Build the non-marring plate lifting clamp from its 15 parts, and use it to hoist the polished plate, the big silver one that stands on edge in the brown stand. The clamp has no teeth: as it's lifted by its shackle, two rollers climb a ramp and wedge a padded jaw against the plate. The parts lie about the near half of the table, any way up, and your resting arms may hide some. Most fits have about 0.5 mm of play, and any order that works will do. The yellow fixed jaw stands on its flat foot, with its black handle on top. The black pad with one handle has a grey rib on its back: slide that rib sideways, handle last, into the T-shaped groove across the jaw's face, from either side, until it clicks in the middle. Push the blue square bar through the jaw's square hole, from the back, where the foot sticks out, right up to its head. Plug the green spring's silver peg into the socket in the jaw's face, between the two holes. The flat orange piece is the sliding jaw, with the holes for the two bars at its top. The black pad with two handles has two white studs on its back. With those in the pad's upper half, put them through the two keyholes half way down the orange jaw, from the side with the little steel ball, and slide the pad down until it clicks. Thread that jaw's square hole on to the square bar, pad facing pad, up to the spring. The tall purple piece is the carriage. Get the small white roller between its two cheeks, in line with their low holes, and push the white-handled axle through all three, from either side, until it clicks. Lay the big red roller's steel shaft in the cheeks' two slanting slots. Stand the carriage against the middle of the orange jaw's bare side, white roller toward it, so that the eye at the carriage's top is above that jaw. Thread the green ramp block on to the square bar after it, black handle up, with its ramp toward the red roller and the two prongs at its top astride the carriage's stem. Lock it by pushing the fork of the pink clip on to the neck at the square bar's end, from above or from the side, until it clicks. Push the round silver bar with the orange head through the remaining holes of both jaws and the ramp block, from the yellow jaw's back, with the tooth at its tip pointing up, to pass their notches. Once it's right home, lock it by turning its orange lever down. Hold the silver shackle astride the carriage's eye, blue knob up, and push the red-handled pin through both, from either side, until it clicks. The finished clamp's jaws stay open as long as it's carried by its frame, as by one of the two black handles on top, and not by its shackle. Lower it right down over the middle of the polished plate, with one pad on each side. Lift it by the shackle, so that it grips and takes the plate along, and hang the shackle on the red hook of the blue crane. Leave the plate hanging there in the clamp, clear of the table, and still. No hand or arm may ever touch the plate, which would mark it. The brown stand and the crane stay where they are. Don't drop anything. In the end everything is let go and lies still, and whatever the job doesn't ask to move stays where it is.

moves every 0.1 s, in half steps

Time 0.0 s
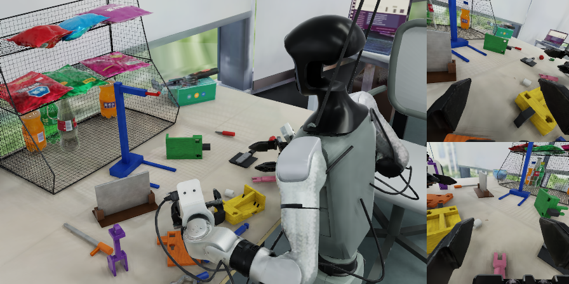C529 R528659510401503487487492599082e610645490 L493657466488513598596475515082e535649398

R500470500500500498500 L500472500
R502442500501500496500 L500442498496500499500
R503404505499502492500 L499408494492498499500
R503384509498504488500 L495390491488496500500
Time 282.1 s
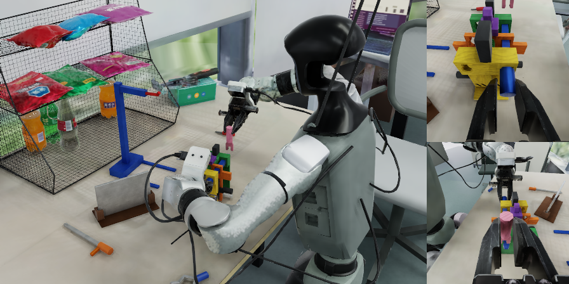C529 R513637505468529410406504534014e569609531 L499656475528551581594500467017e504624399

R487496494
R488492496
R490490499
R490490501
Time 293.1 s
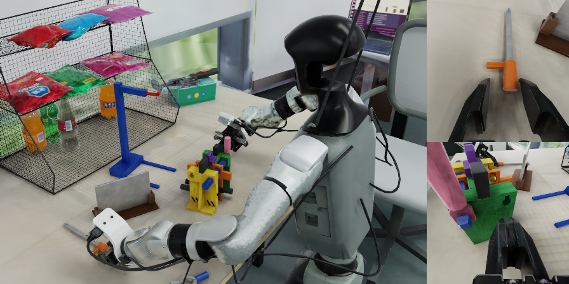C529 R503660510439534429425502566003e567620529 L444676440437561548554489584035e508629398

L504504503
L503502505500502500465
L503502505500502500465
L503502505500502500480
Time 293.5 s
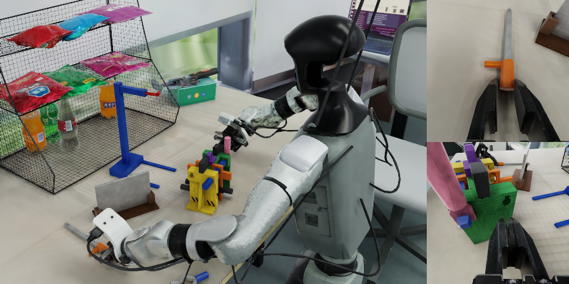C529 R503660510439534429425502566003e567620529 L444676440438562548554489584016e508629398

L502502502500502500485
L502502502500500498485
L502502502500500498485
hold
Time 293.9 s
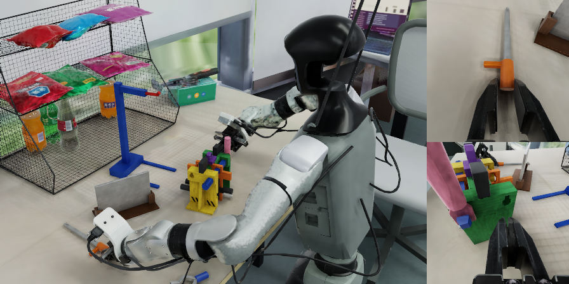C529 R503660510439534429425502566003e567620529 L444676440438562549554489583016e508629398

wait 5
L500476498
L498452498502502502490
L486422496511512510490
L466396495521520521490
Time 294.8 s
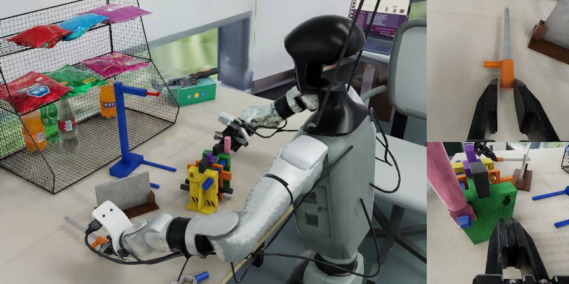C529 R503660510439534429425502566003e567620529 L444669440440561552558488580016e508625396

L470396498522528526490
L474398500520530529490
L486410502514534530490
L493416503510536530490
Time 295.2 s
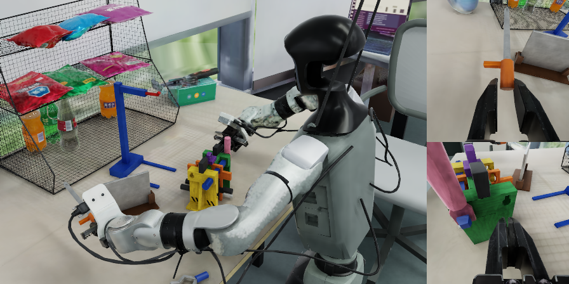C529 R503660510439534429425502566003e567620529 L441655440445546570574488566016e507622396

L502426502504538527490
L506432501500540526490
L512442498496540524490
L519454497491540521490
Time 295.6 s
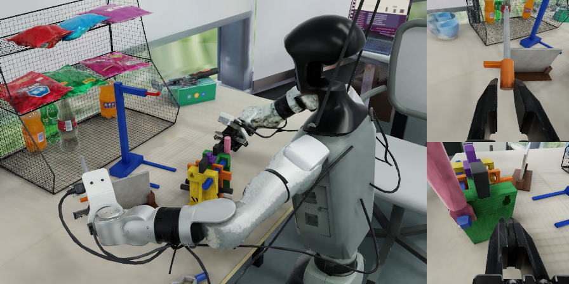C529 R503660510439534429425502566003e567620529 L443645442458539582589497546016e504620398

L523464495487540516490
L527468496487540516490
L531482495486540512490
L537488497484542510490
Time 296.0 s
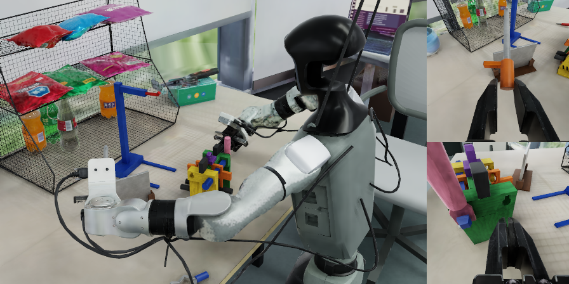C529 R503660510439534429425502566003e567620529 L447640442477542588597506522016e502618400

L541498498485542508490
L547506495483542506490
L555520496483542504490
L561526499484542502490
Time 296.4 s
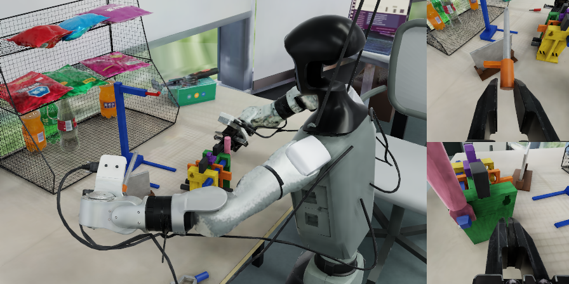C529 R503660510439534429425502566003e567620529 L456641442499550587600509497016e501618402

L564538501484538498490
L562540503486532496490
L552536502490526497490
L530514500496518501490
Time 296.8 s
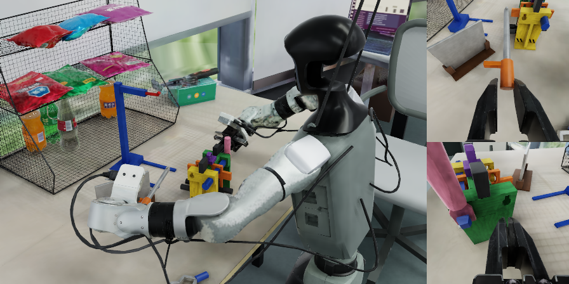C529 R503660510439534429425502566003e567620529 L465649443515556582598503480016e502619401

L520510501498512502490
L520516501496510499490
L522518503496510499490
L518514503498508500490
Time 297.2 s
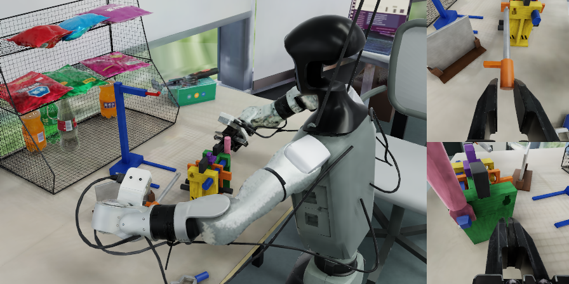C529 R503660510439534429425502566003e567620529 L469652443522557579596501472016e503620400

L514512504500506500490
L511508506
L511506508500504502490e501488496
L511506510e501486496
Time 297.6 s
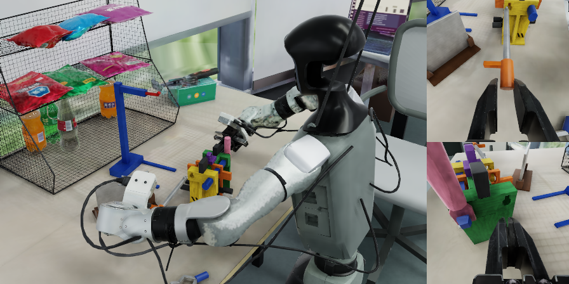C529 R503660510439534429425502566003e567620529 L472654444524558577595500470016e503620400

L509504509
L505502505
L500496500
L496492499
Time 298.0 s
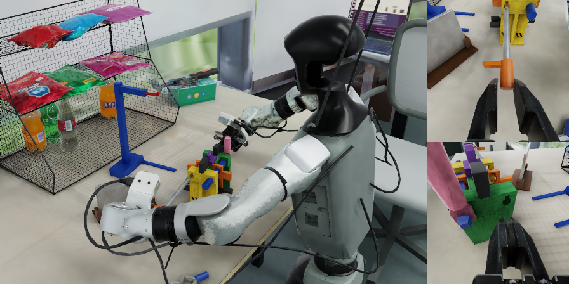C529 R503660510439534429425502566003e567620529 L473655445525558577595500469016e503619399

L496492499
L496492499
L496492497
L498494500
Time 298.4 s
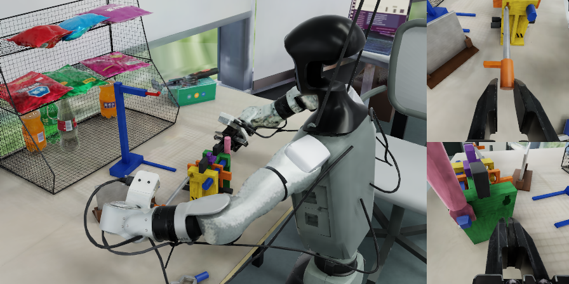C529 R503660510439534429425502566003e567620529 L473655445524558578595501470016e503619399

hold
hold
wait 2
R498500498 L504502503498502500490
R499500496 L507506505496502499490
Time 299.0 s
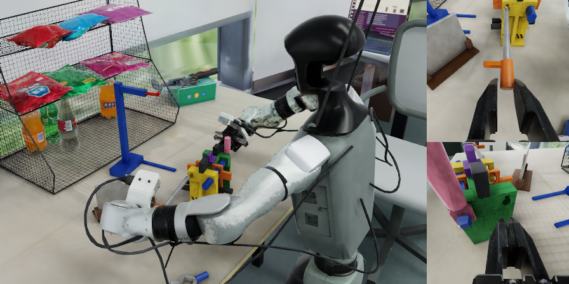C529 R502660510439534429425502566003e567620529 L473654445524558578595501469016e503619399

R497500493 L507506505
R497500493 L505504505
R499500496 L504504503
L502504500
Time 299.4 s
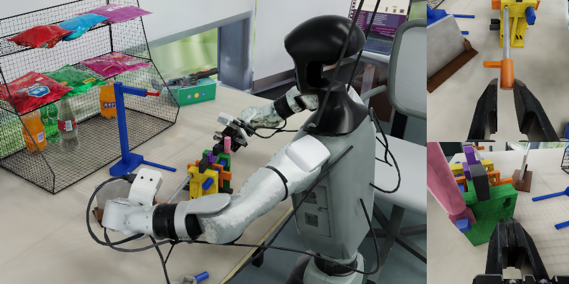C529 R502660509439534429425502566003e566620529 L474654446525558577595501469016e504618399

L502504498
L500504498
L500504498
L500504500
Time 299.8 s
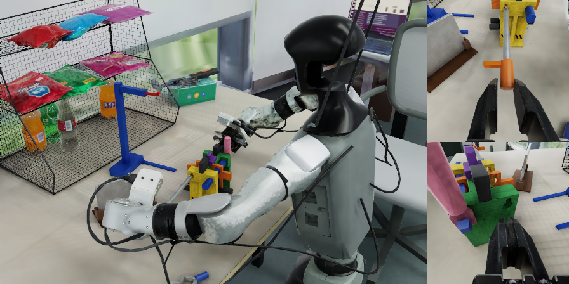C529 R502660509439534429425502566003e566620529 L474655446525559577595501469016e504618398

hold
hold
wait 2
L502502502
L503502505500498500490
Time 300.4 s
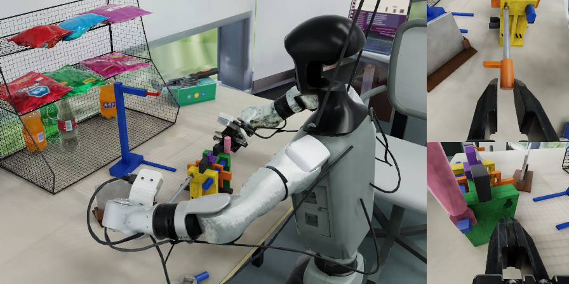C529 R502660509439534429425502566003e566620529 L474655446525559577595501469016e504618398

L505502507
L507500509
L504498511
L504498511
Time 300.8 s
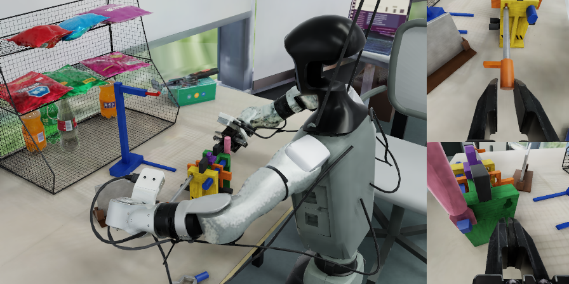C529 R502660509439534429425502566003e566620529 L475656448524559577595500469016e504618398

L504498511
L503498509
L504498511
L504498513
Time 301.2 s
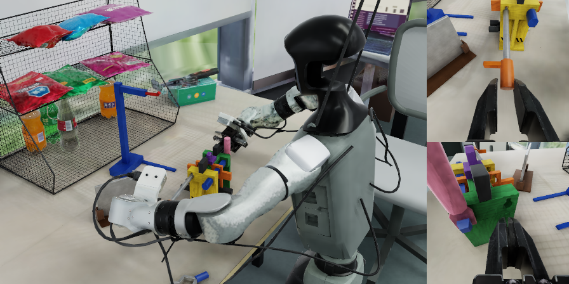C529 R502660509439534429425502566003e566620529 L476655450525559577595500469016e504618398

L504498511
L504498511
L506498513
L504498513
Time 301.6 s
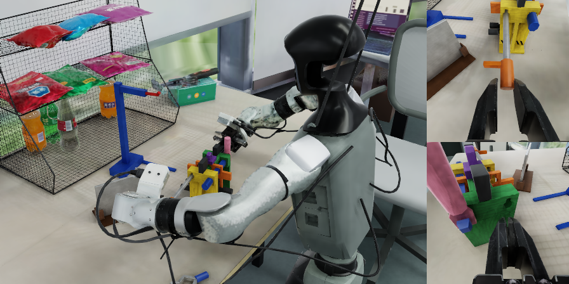C529 R502660509439534429425502566003e566620529 L477655453524559577595500470016e504618398

L504498513
L504498513
L504500513
L504500513
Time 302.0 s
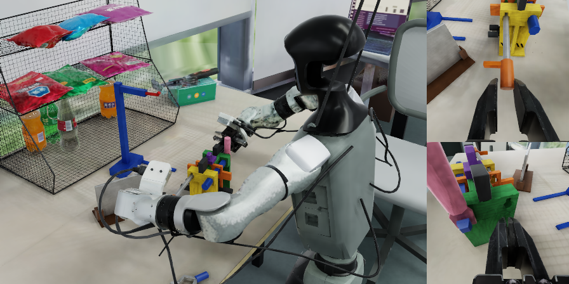C529 R502660509439534429425502566003e566620529 L478655455524559577595500469016e503617398

L506500513
L506500513
L506500515
L506500515
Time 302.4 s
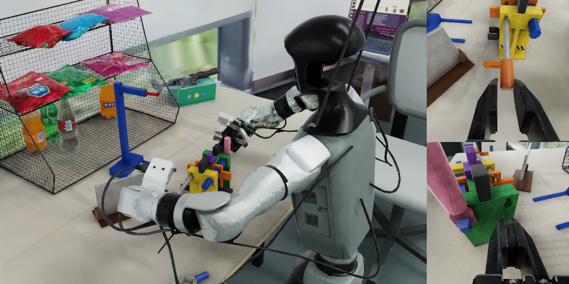C529 R502660509439534429425502566003e566620529 L479655457524559577595501470016e503617399

L506500515
L506500515
L506500515
L506500515
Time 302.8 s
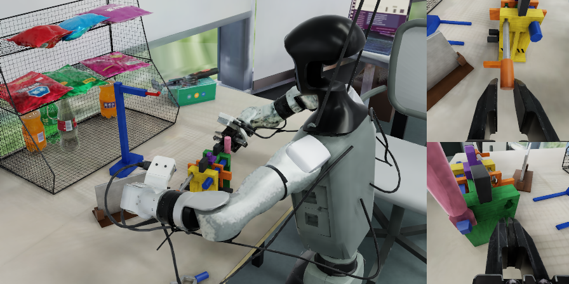C529 R502660509439534429425502566003e566620529 L480655459524560577595500470016e503617399

L506500515
L508500517
L506500515
L506500515
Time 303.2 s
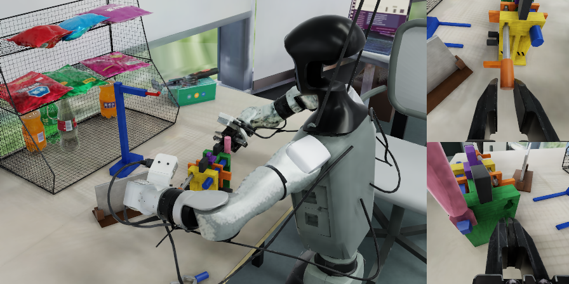C529 R502660509439534429425502566003e566620529 L481655462524560577595500470016e503618400

L506500517
L506500515
L506500515
L508500517
